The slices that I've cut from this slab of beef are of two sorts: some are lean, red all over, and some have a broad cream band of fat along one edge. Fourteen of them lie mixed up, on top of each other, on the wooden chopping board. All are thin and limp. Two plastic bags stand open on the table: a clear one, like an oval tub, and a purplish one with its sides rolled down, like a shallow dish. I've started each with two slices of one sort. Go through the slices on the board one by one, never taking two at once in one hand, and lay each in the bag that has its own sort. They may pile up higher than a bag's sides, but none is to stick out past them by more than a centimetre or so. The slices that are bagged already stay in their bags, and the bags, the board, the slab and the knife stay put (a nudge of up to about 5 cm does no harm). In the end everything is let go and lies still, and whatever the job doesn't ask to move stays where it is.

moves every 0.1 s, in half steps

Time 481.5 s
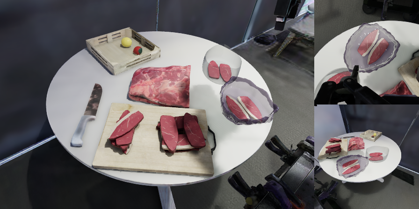C545 R591561391518598493435506424088e635467291

R490508497501506502492
R483514493503510501492
R461530484503516503493
R440544478504520505500
R426554475504522507500
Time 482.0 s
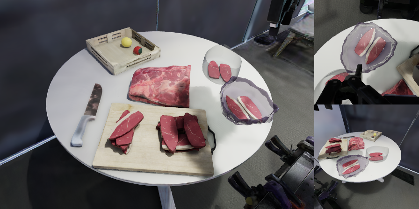C545 R586565388517598493431507428080e634467291

R421560474504524507500
R423560474506524506500
R423560474506524506500
R425558473506524506500
R425558473504524507500
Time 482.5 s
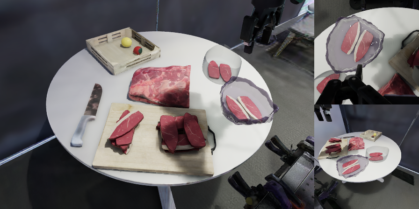C545 R573575383514599493422507437079e630467294

R426558475504524507500
R424558475504524507500
R424558475504526507500
R423558474504526507500
R423558474504524507500
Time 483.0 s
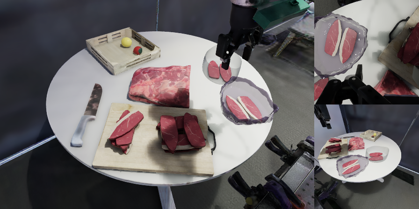C545 R559586378510599494415506448079e624469298

R423558474504524507500
R424558475504524507500
R424558475504526507500
R424558475504526507500
R423558474503524508500
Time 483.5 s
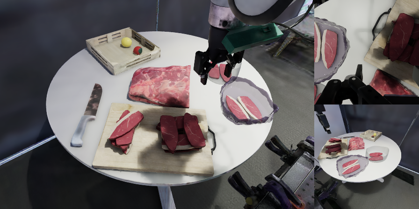C545 R546596372507600496409505460079e618471303

R423558474503524508500
R422558476503524508500
R420558477504526507500
R419558479504526505500
R417558480504524505500
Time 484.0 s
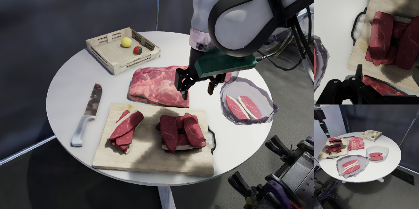C545 R534607366504600497404503472079e610474307

R418560484504524505500
R440544493504518505500
R446542497503514503500
R451538500503512503500
R453536499505512502500
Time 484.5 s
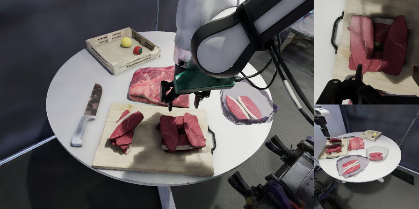C545 R524616362501600497402501481079e603478311

R463528502504508501500
R467528503504506501500
R473526507504506501500
R475524508503504501500
R477524508
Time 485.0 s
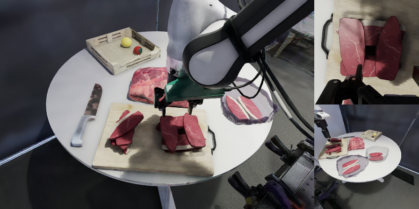C545 R520620361501600497401501484079e598481313

R479522507
R479520505504504501500
R479518505504504501500
R479518505504504501500
R484512508
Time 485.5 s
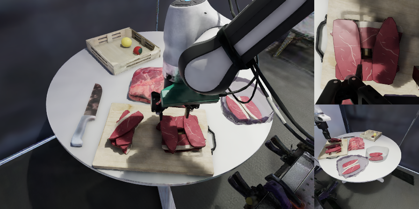C545 R518624360501600497401501485079e596483314

R487508511
R489504512
R491502511
R491502511
R491502511
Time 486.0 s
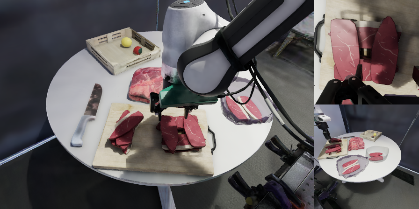C545 R517624360501600498401501485079e595483315

R493502511
R496502508
R498502505
hold
hold
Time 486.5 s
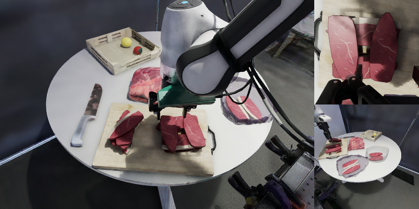C545 R517625361501600499401501486079e595484315

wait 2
R501518496500500500493
R501538491500502500493
R501538491500502500495
R501544491
R502542495
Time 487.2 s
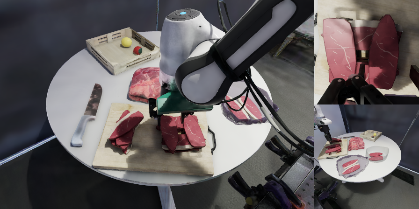C545 R516630360501600499401501487072e592486316

R503540497
R501528497
R501524497
R500520500
R500518500
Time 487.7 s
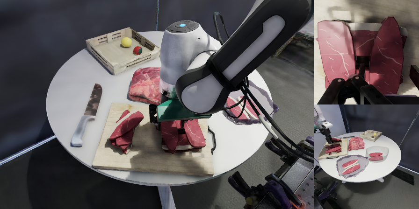C545 R517636360501600499401501487072e589489318

R498518501
R498520501
R498520501
R498516501
R500510500
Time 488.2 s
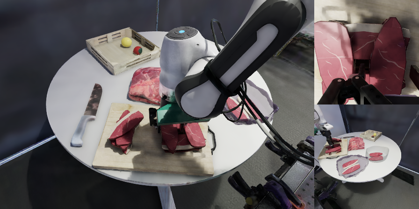C545 R517639360501600499401501487072e588491319

R500506500
R501502502
hold
hold
R500500500501502502460
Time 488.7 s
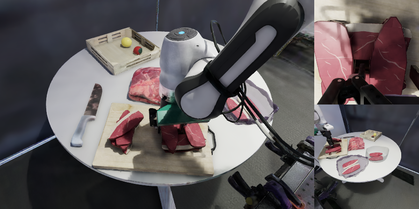C545 R517640360501600499401500487071e588491319

R500500500501502502460
R500500500500500500460
R502500499500500500468
R504500499500500500471
R504500499500500500471
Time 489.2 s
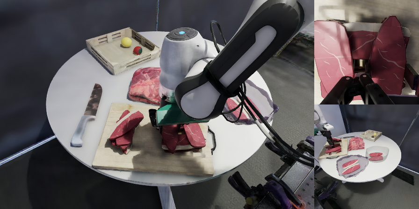C545 R516640360500600500401500487056e588491319

R504500499500500500471
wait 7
R504488499
R504476499
R504446499
R504418499
R507394502
R515380501
R523378507
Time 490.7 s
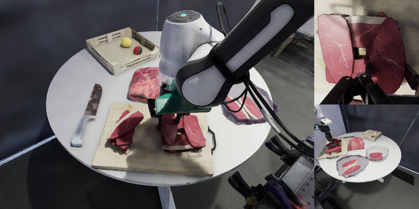C545 R515628362499600502401499488056e592486316

R532384512495502498490
R540396524493502498490
R547406532493500498490
R553424543493500498490
R556436551493500498490
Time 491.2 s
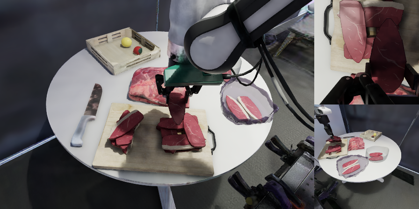C545 R521613371500600503400500491056e601479313

R557452554491500499490
R556464559491502499490
R555474561492502501490
R551478563492502501490
R547478564492500501490
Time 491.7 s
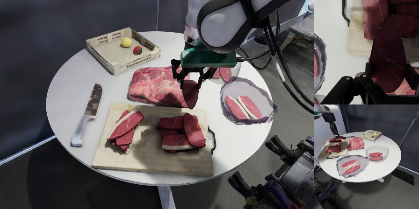C545 R533610385501600503400501495056e605478315

R542480568492500501490
R541482569492500501490
R539484571492502501490
R537490572490502501490
R536492574490502501490
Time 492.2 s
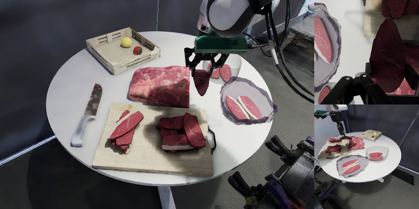C545 R544608399501600503400501498056e607479318

R534494575490500501490
R533494577492500503490
R533494577492500503490
R533492577491500503490
R533492577491500503490
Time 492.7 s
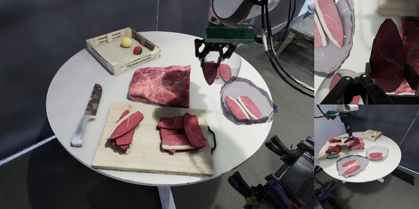C545 R554609412501600503400501501056e608481323

R531492578491502503490
R532494580491502503490
R532494580491500503490
R532494580491500503490
R532494580491500505490
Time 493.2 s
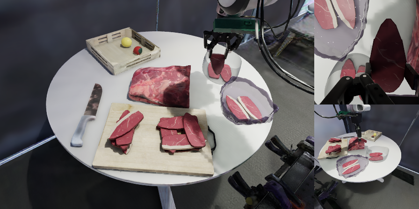C545 R565608429502600503400502506056e609486331

R530494581491500505490
R531494583491500505490
R531496583491500505490
R529496583491500505490
R529502583493500504490
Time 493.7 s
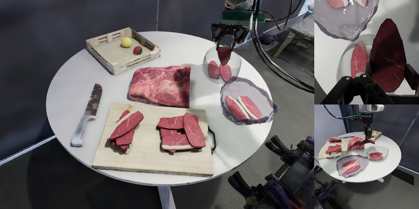C545 R575609444503600502400502509056e610491339

R529506583493500504490
R526516582492498507490
R526526580492498507490
R520544571492496507490
R514558565492496507490
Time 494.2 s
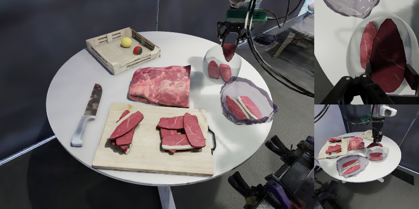C545 R584612456503600502401503512056e611499347

R502574548492496507490
R493582536494494506490
R485586524494494508490
R479588520496494508490
R479582518497496510490
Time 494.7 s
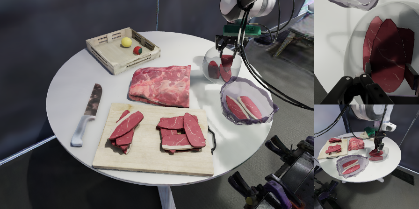C545 R587631460504600499401504512056e610512355

R479572518499496509490
R477558519499496511490
R476534517499496511490
R476526517499496511490
R477520514499496511490
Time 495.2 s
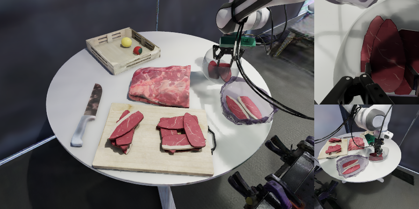C545 R587641461505600499401505512056e609518357

R477520514499496511490
R479520512499496511490
R479520512499496511490
R479518512498496511490
R479518512498496511490
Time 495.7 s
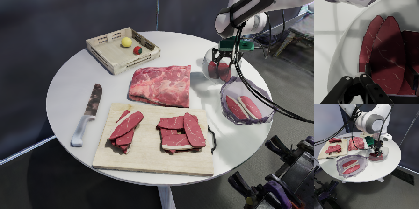C545 R587645461505600500401505512056e609521358

R479518513498496511490
R479512513499496511490
R479506513499496511490
R479500512499496511490
R479498512499496511490
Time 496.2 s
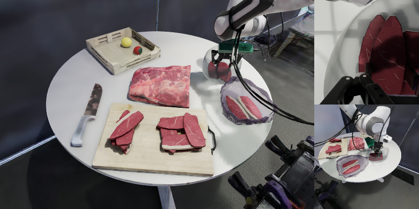C545 R587647461505600499401505512056e609523359

R479498512499496511490
R479498512499496511490
R482498510499496509490
R489500506498498507490
R494500502
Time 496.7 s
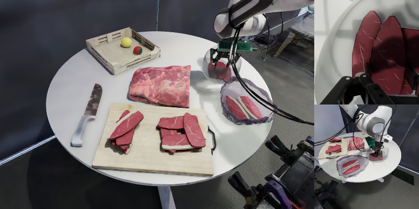C545 R584647463500600500401500510056e609524360

hold
R499500496
R500498494
R500498494
R500498494
R500498494
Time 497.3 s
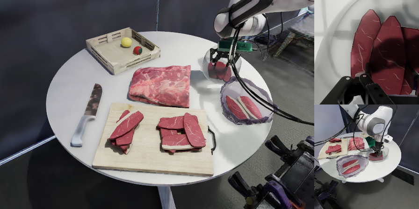C545 R584647463499600500400499510056e610524360

R501498496
R501498497
hold
hold
R502500499499500498524
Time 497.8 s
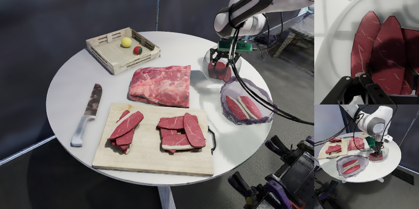C545 R584647463499600499400499510056e610524360

R502500499499500498524
R502488499501500497524
R502476499501500497515
R502448499501500497506
R503420497
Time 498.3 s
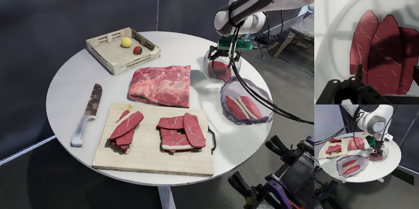C545 R583644463499600499400499510080e610523359

R504400492
R506390485
R502394470
R501402455
R494416434
